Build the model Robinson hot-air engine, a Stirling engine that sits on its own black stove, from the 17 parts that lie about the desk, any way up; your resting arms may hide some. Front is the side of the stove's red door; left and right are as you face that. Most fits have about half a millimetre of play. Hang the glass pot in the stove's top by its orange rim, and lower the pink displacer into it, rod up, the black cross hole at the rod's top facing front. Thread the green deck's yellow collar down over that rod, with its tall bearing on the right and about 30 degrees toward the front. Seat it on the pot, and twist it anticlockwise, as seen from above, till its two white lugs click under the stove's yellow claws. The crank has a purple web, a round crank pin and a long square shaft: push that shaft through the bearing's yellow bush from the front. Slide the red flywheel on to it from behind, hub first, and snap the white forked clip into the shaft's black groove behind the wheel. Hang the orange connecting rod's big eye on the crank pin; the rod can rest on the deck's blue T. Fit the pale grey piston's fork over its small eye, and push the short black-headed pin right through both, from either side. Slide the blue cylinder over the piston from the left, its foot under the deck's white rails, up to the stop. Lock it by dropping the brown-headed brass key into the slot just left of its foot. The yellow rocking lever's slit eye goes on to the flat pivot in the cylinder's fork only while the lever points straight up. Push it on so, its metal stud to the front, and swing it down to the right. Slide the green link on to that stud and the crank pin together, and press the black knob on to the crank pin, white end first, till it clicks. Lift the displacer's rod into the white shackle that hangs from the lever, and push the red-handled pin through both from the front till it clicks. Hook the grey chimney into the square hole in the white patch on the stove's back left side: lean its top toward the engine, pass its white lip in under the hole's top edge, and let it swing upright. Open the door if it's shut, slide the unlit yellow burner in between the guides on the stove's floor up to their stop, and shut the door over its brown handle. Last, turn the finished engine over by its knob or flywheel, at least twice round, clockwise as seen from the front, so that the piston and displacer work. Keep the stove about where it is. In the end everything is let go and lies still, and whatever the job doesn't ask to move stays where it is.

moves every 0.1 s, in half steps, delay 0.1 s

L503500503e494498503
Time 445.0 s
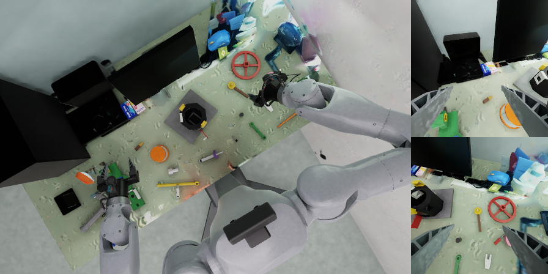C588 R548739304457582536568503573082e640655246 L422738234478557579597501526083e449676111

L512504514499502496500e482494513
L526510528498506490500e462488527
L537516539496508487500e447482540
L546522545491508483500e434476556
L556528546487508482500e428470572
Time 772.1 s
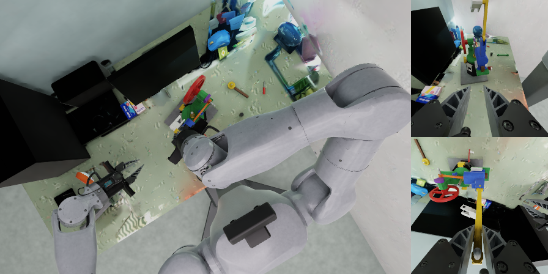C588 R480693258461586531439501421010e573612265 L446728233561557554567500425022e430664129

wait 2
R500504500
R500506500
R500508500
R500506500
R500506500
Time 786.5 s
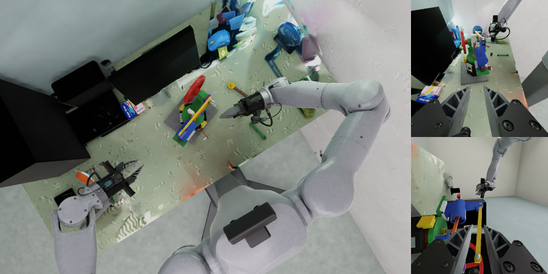C588 R515732273408486462510401512018e613677275 L446728233561557554567500425022e430664129

hold
hold
R497494503496504501500e501500499
R493480516485512507500e503502497
R489464531473524513500e506506494
R491456547463534518500e508508491
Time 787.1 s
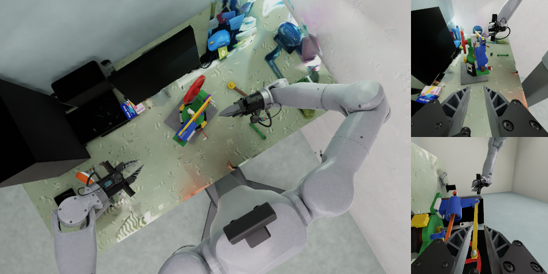C588 R513729276407480470515403519018e614678275 L446728233561557554567500425022e430664129

R498458559458538520500e508510491
R508470566458540518500e508510491
R514482563461536515500e508508491
R518490551469530512500e507506493
R513498530482518507500e504504496
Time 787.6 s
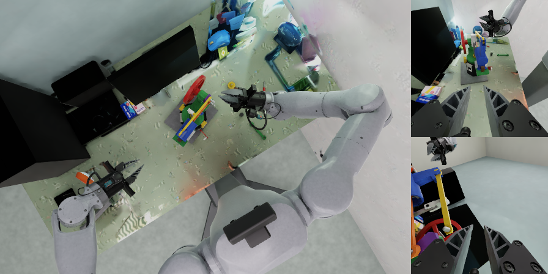C588 R515720295409462517542420542018e616680273 L446728233561557554567500425022e430664129

R506502508492508503500e503502497
hold
hold
hold
hold
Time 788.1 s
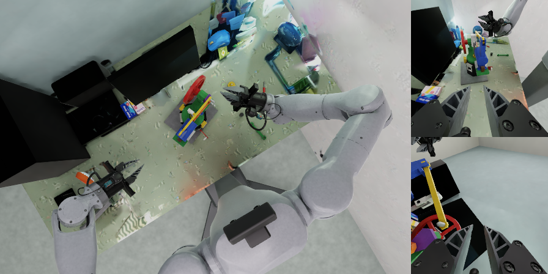C588 R516721296410461522544422544018e616680272 L446728233561557554567500425022e430664129

R500498503e500500500
R502498510496504501500e501500499
R505500521490508502500e503500497
R507504527487512502500e503502497
R510504535483516503500e504502496
R513508541477520503500e504504496
R518512545473522505500e506504494
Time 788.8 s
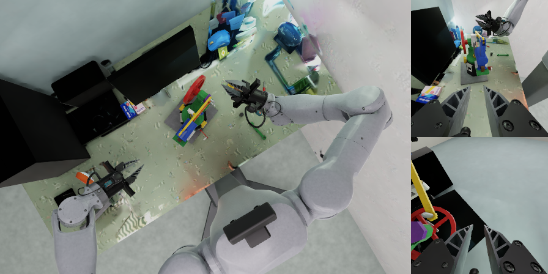C588 R518721305416463539553429547018e617681272 L446728233561557554567500425022e430664129

R523518548472524506500e506506494
R529524550469528506500e507506493
R535532550465528505500e507504493
R540538545463530506500e508504491
R547544543460532506500e508504491
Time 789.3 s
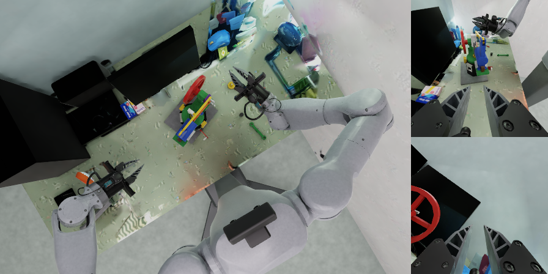C588 R527728319432475569570448549018e619682270 L446728233561557554567500425022e430664129

R550554537458532506500e508504491
R554560530459532508500e508506491
R555566518458532509500e508506491
R557572508456532508500e510504490
R557574499456530508500e510502490
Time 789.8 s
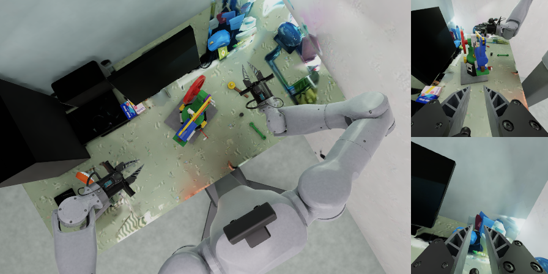C588 R542745327459504591587472540018e621683268 L446728233561557554567500425022e430664129

R556574488456530508500e510502490
R555574478458530506500e510500490
R550572471459528508500e508502491
R548568463460526506500e508500491
R543562456462526505500e508500491
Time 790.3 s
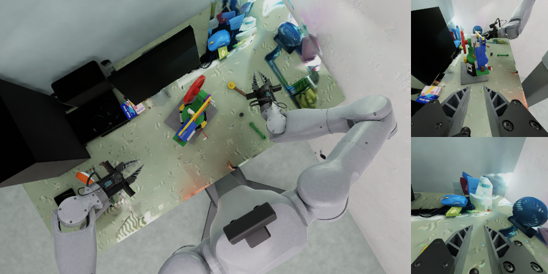C588 R556763322482536591597489524018e623684266 L446728233561557554567500425022e430664129

R537556453465524505500e507500493
R532550453469520506500e507500493
R529544453472518506500e506500494
R525538454475518503500e506500494
R516530460480514503500e504502496
